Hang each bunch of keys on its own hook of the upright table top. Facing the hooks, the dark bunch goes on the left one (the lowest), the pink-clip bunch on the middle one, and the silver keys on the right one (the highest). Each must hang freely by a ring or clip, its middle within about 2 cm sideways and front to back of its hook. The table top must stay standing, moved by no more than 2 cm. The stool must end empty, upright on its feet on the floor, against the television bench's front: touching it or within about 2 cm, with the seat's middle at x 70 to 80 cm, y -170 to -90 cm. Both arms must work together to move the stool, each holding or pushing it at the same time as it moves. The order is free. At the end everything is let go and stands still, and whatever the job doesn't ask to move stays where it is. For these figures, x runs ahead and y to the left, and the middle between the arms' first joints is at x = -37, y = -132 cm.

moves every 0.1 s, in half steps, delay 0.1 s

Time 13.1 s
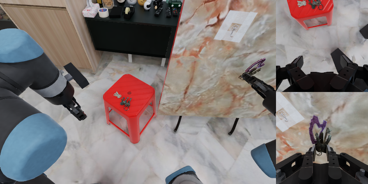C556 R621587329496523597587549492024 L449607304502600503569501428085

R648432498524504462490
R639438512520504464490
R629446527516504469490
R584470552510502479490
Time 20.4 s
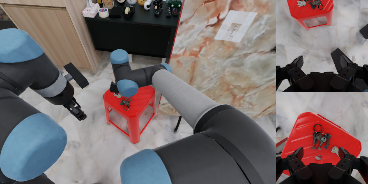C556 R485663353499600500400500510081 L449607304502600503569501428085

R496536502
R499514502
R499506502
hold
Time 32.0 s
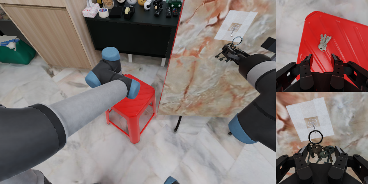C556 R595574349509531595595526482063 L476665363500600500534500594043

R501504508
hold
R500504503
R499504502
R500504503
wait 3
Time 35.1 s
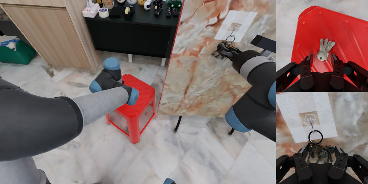C556 R596579358506531595596524486074 L474680364500600500534500594026

R500500497500500500518 L500496500500500500472
R499494486500500500505 L501494498500500500477
R498490472 L502492501500500500477
R495480441 L502482501500500500477
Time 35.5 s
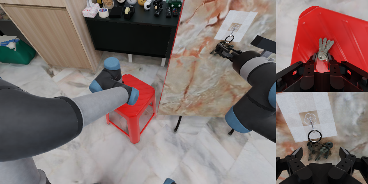C556 R596578355506531595596524486085 L474680364500600499534501594023

R494472420 L502474501
R495474425 L500460500
R497480448 L502454501
R499490476 L500456503
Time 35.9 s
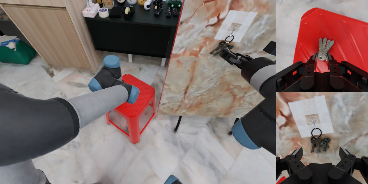C556 R595574343506531595596524486085 L474674363500600499534501594023

R499494489 L502464504
L502478504
L503488503
L502494501
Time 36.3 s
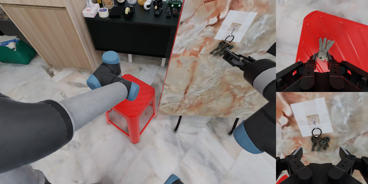C556 R595574342506531595596524486085 L474671364500600499534501594023

L502496501
L502496501
L502496501
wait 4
R500500500500500500471 L500486500
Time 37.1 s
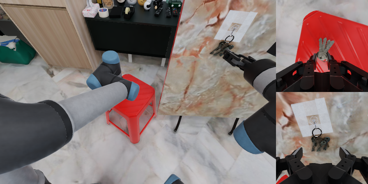C556 R595574342506531595596524486085 L474671364500600499534501594023

R500500500500500500471 L500472500
R483508499502500504472 L508438499501474498490
R464516496502500507486 L515414497501448498490
R420534493506498521500 L525404495501424498490
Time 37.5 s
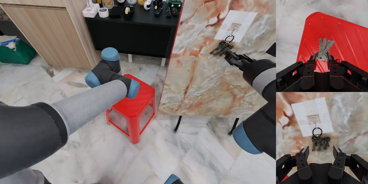C556 R592575342506531595595526486056 L476661363501600500521500598023

R390544488507498529500 L529412493500420500490
R363554486509496542500 L532422493500418500490
R358556485510496547500 L531426494498418499490
R355558486511492556500 L528430495500418497490
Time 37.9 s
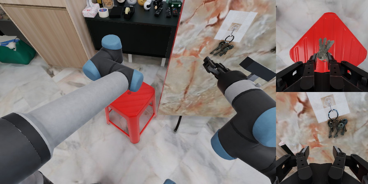C556 R570584340497526597587548490056 L481647362501600500470500595023

R354560484510492560500 L528430495500418497490
R357558484507490563500 L526432493501418498490
R354560484506488565500 L528432495498418499490
R357558484504486566500 L528430495498418499490
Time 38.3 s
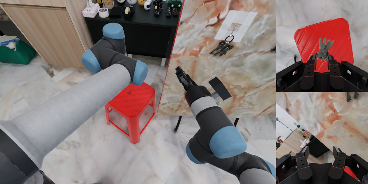C556 R544594337483517597563578497056 L486634361502600501427501568023

R354560484502484567500 L528428495498418499490
R357560484499482567500 L529424493498418499490
R355562486497482563500 L529422493498418499490
R367552506495484556500 L531422494498426499490
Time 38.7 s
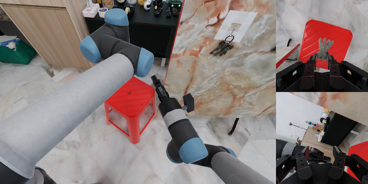C556 R518605334468506595526597502056 L491621360502600500403502522023

R379542526494484547500 L529424493498434499490
R410522555497488534500 L522442495500454500490
R432512568498492524500 L517458496500468500490
R458502572498496512500 L508482499500488500490
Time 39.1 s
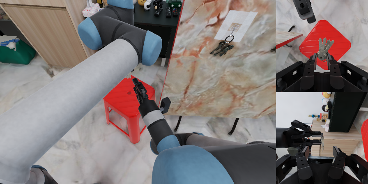C556 R500611341460500592502600501056 L495610359502600501401502489023

R467502564 L503490500
R480500543
R484500528
R493500512
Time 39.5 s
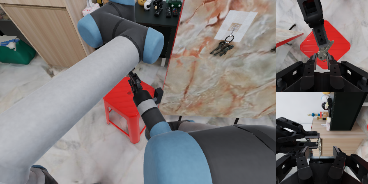C556 R496611350459500591500600500056 L496609359503600501401503487023

R495500506
hold
hold
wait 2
R497500503500500500460
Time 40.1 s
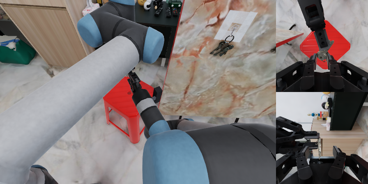C556 R495611350459500591500600500056 L496609359503600501401503487023

R496502507500500500460
R496502507500500500460
R497500503500500500460
R500500500500500500474
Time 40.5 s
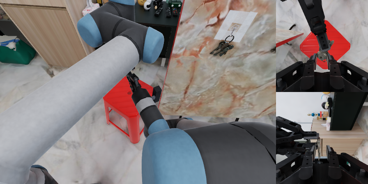C556 R494611351459500591500600500015 L496609359503600501401503487023

R500500500500500500485
R500504500500500500492
R500504500500502500492
R500504500500502500493
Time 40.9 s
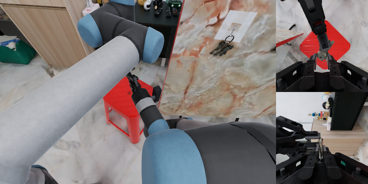C556 R494610351459499591500600501008 L496609359503600500401503487023

hold
R500504500
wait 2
R500504500
hold
R500504500
R500504500
R500504500
R500504500
R500504500 L502500501500500500540
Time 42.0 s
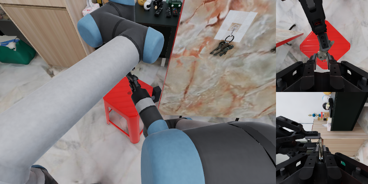C556 R494610351460499592500600501008 L496609359503600501401503487023

R500504500 L502500501500500500540
R500504500 L500500500500500500540
L500500500500500500540
R506502487 L501488498500500500540
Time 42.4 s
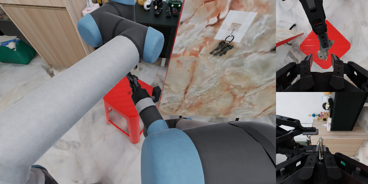C556 R494611351460499592500600501008 L496608359503600501401503487055

R512500473 L500474497500500500530
R551490462503502497493 L494440495500504497518
R586478457505504494493 L488414493501508496506
R628466469508508491493 L459466484506530484500
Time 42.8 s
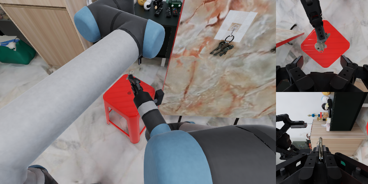C556 R502610346461499592501600501008 L495599359504600501401504489085

R640460482511510491493 L431536473509550474500
R651456494512512489493 L421596470518568466500
R650456493513512487493 L434598473524570465500
R651456491513512485493 L444600477533570470500
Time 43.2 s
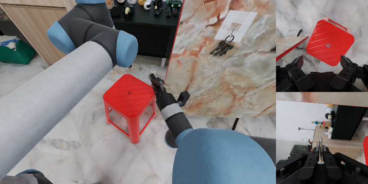C556 R531603344467496594509599508008 L482612355527596508408523532085

R651456491513512485493 L446594478536570473500
R651456491513514482493 L450588479543568476500
R650456493513516482493 L451584480546566476500
R650458493511516481493 L454582480551562480500
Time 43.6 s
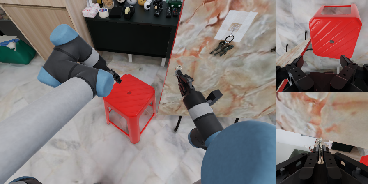C556 R555597342474492596519597513007 L474626352544588516431522569085

R650456493511516481493 L453580481553560484500
R650456493511516478493 L456580481559558489500
R650456493512516476493 L456580481560556490500
R650456493511518475493 L459580481564552496500
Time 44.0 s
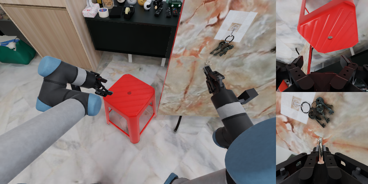C556 R586589341484489598534593516007 L465640349561573529466491594085

R651456491511518475493 L459580481564550499500
R653458492509518474493 L459580481567546501500
R653458492509518474493 L456580481568546503500
R650460493506518474493 L456582481569542505500
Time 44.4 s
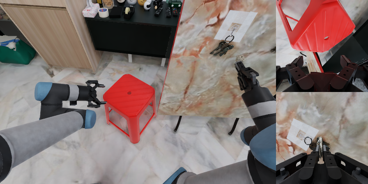C556 R610583340491486599548586517007 L459652347570561537491456589085

R650458493506520474493 L454582480570540509500
R651460494505518473493 L453586479572536511500
R651460494505520473493 L453588479573536512500
R651460494502518473493 L451596477574532515500
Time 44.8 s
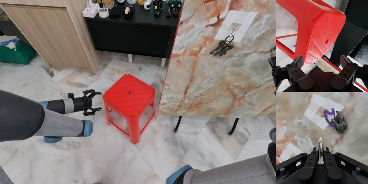C556 R637576339500483599563577513007 L450666344576546545514420559085

R650460493501518474493 L448600478574530518500
R653458492501518474493 L478590495558522515500
R651460491501518474493 L509576511541516511500
R653460492499518476493 L530546517517508504500
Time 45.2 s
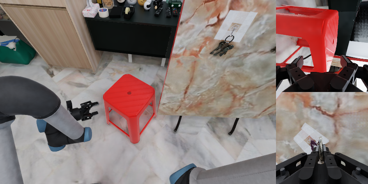C556 R665569338509482598575566505007 L445682343580535549528406521085

R650460493499516476493 L524526512506504502500
R653460492498516477493 L513508506
R651460491498516477493 L507506501
R651460491497516479493 L503506497
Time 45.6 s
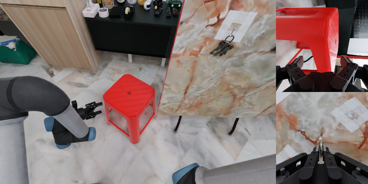C556 R695561337517481597584554496007 L448685345580534549530406517085

R650460493498514480493 L503506497
R644468503497512482493 L503506497
R636478515497512485493 L503504497
R591502535496508489493 L503504497
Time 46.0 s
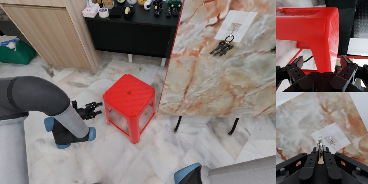C556 R718557338522481596588545489007 L448685345580534549530406517085

R551518548498506493493 L501502498
R512524544
R506514531
R501504511
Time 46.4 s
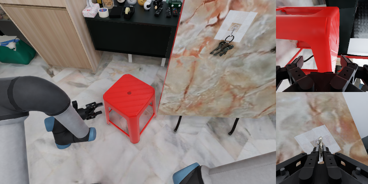C556 R724560345524482595589543486007 L448685345580534549530406518085

R500500506
hold
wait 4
R500502500497498500493
R499508502494498500493
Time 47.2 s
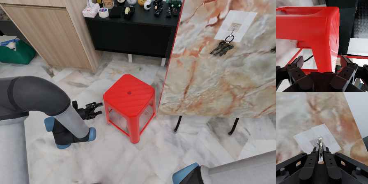C556 R725560346523482596589543486007 L448685345580534549530406518085

R499514504490496502493
R498516506487494503493
R498514506490496502493
R497510503494498500493
